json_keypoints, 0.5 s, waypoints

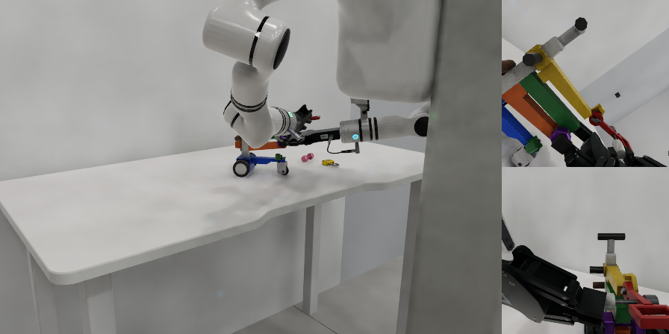R 326 -44 93, 79 58 -18, 59 -81 0, 50. L 263 -40 145, 39 -91 -16, -47 -34 82, 13. Camera -465 763 318, 73 -63 -26, -65 -76 0
{"right": {"points": [231.2, -114.1, 114.4, 305.8, -16.1, 93.2, 347.1, -72.4, 93.1]}, "left": {"points": [216.4, 69.0, 163.7, 255.4, -45.5, 158.1, 270.7, -34.3, 131.5]}}

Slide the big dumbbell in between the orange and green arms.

{"right": {"points": [236.9, -109.7, 114.1, 323.9, -28.6, 92.9, 340.3, -50.9, 92.9]}, "left": {"points": [216.2, 68.9, 163.9, 258.3, -43.4, 153.0, 267.7, -36.5, 136.7]}}
